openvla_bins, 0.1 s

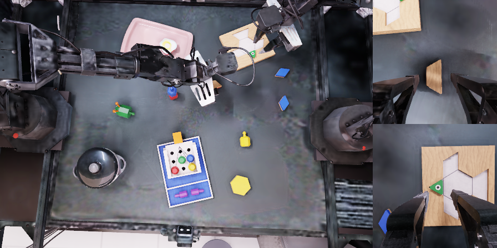R 226 -242 696, -45 33 83, -40 -90 14, 30. L 79 -125 706, 49 -2 87, 30 94 -15, 49. Camera 708, 0 -15 -99

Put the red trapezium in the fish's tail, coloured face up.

128 128 128 128 128 128 110 128 128 128 128 128 128 180
